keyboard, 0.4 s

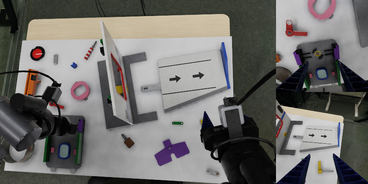R 118 655 86, -17 67 73, 97 0 23, 56. L -347 784 64, 2 100 9, 98 0 -18, 72. Camera 856, -13 97 21, 99 13 0

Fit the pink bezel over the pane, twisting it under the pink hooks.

L> d11 r6 w52 k3 e5 j1 z20
